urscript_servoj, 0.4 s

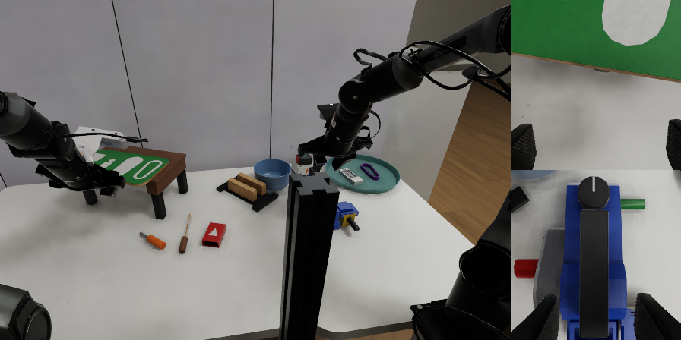R joints 22 91 -55 -18 34 32, 354 -206 152, 43 1 -91, 4 -100 1, 41. L joints 3 96 -44 7 7 10, 389 316 131, 61 2 -79, -20 -96 -18, 74. Camera -224 70 498, 85 -16 -50, -18 -98 0
servoj([0.3809, 1.5922, -0.9593, -0.3189, 0.5893, 0.5520]) # right
rq_move(149) # right
servoj([0.0550, 1.6668, -0.7646, 0.1186, 0.1196, 0.1805]) # left
rq_move(66) # left

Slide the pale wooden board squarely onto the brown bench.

rq_move(147) # right
servoj([0.1333, 1.7758, -1.1000, -0.2040, 0.6092, 0.6482]) # left
rq_move(63) # left
